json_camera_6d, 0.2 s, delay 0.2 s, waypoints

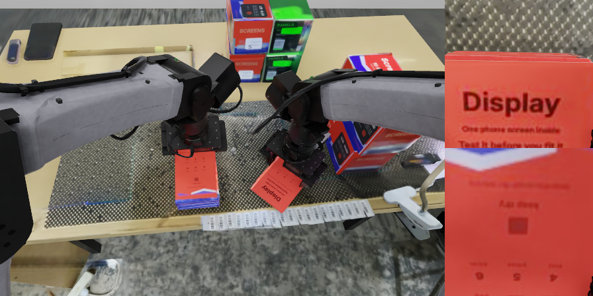R 147 55 605, -1 56 83, 75 55 -36, 82. L -59 -3 590, -5 31 95, 100 -7 7, 81. Camera 555, 2 -54 -84
{"right": {"position": [0.147, 0.055, 0.605], "rotation": [0.660, -0.619, 0.425, 0.751, 0.553, -0.361], "gripper": 0.082}, "left": {"position": [-0.059, -0.003, 0.590], "rotation": [-0.086, -0.948, 0.305, 0.995, -0.067, 0.074], "gripper": 0.081}}

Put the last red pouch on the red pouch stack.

{"right": {"position": [0.146, 0.051, 0.604], "rotation": [0.660, -0.624, 0.419, 0.751, 0.559, -0.352], "gripper": 0.076}, "left": {"position": [-0.059, -0.003, 0.590], "rotation": [-0.085, -0.950, 0.302, 0.995, -0.067, 0.070], "gripper": 0.076}}
